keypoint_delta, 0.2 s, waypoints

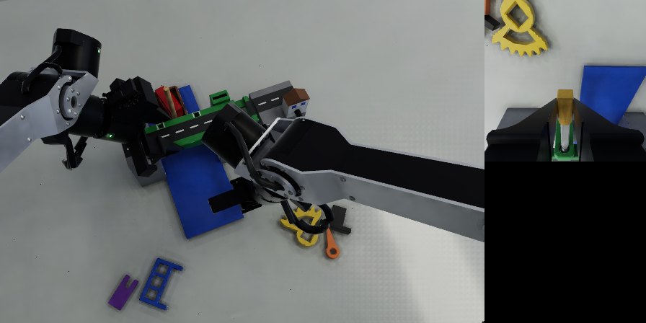R 26 561 210, -10 96 26, -93 0 -38, 18. L -116 547 303, 58 78 24, -38 0 93, 54. Camera 636, 0 91 42, 100 0 0

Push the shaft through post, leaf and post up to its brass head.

R499501506481500494514500508 L500500500515500463485500537
